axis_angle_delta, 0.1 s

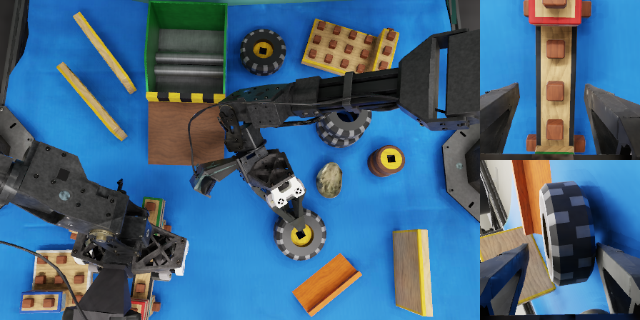R -90 -86 46, -76 -45 -47, 41 23 -88, 48. L -174 150 69, -34 2 -94, 9 100 -1, 48. Camera -134 11 681, 21 -2 -98, 1 -100 2

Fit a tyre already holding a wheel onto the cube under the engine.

right position: 1.6 1.3 1.0; rotation: 0.92 0.31 -0.24 1.7; gripper: 5.0
left position: 0.0 0.1 -1.8; rotation: -0.35 -0.07 -0.93 0.6; gripper: 4.9
